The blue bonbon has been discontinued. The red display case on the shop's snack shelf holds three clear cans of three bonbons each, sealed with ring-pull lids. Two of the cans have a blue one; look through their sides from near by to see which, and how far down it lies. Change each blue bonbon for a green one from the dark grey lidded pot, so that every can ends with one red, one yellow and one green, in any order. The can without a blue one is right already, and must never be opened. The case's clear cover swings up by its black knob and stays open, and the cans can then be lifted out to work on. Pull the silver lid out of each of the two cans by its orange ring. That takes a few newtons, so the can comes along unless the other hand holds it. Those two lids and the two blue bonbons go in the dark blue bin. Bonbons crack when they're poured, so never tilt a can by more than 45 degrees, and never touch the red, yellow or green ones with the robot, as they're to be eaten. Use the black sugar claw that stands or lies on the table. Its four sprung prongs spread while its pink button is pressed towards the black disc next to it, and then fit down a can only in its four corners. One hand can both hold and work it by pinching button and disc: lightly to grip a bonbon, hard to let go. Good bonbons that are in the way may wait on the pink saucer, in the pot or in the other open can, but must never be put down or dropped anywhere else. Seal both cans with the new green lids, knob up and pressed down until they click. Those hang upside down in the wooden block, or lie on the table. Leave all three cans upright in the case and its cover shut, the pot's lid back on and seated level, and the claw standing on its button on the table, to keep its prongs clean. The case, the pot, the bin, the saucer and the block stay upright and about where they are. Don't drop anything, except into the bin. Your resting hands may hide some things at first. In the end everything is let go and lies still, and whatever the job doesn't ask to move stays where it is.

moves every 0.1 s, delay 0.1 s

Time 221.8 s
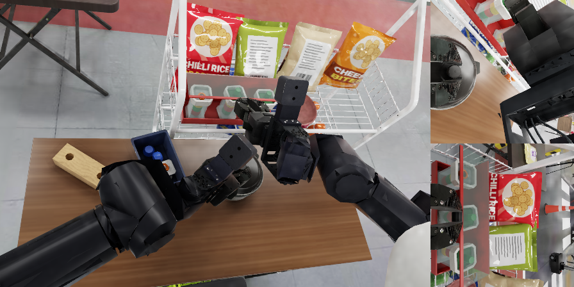C559 R556646361490554583599500512016e639617267 L560661323563557553565499424021e452611238

hold
hold
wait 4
R500501500500500500521 L501501500500500500525
R500501500500500500521 L501501500500500500525
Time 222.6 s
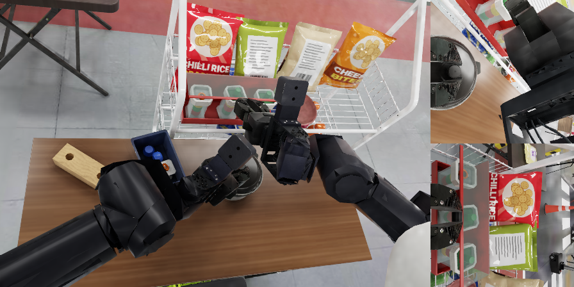C559 R556646361490554583599500512017e638617267 L559661323562557553565500424021e452611237

R500501500500500500518 L501499500501500500522
R500499501501500500508 L503496500501501500510
L504495500
L505494500
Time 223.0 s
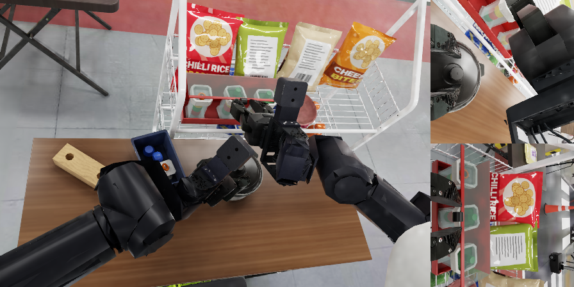C559 R556647361490554583599500512035e638617267 L558663323561558554566501425044e452611237

L506494500
L506494500
R502492490 L498489494
R503486479 L491483488
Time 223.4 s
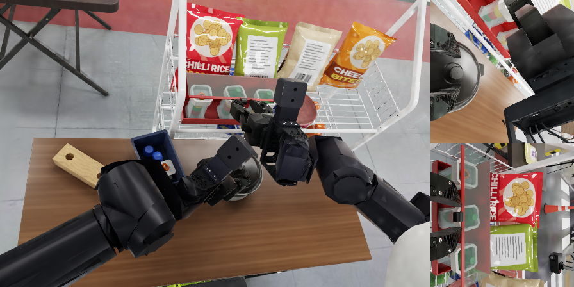C559 R556647361490554584599500512035e639617267 L558663323561558554565501424044e452611237

R509481475 L483478483
R515478476 L481476479
R519479481 L484477480
R517481485e514498489 L487480482
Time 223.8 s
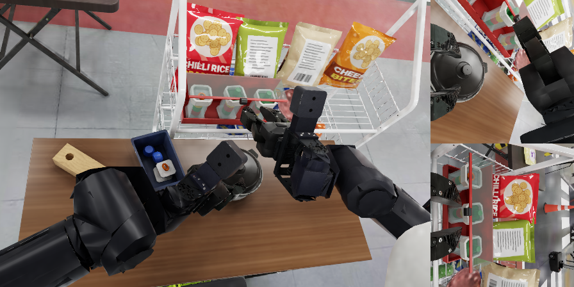C559 R560640352490554583599500512035e644616264 L552656316562558553565500424044e444606232

R510490492e506501492 L493487490
R504496498 L499494497
L503496501
L503495501
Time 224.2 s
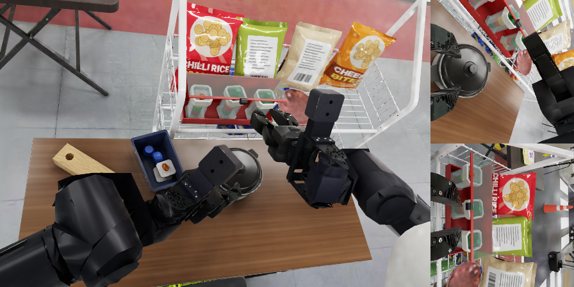C559 R564636348490554584599500512035e648616261 L548652312561558553565501424044e440602229

L503495501
L503495501
L503495501
L503495501
L502497501
L502498500
hold
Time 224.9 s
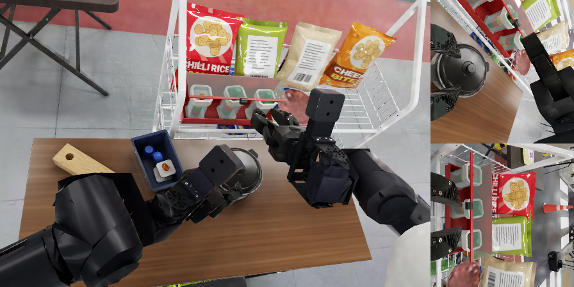C559 R564635348490554584599500512035e648615261 L549651312562558553565501424044e440602229

hold
hold
hold
hold
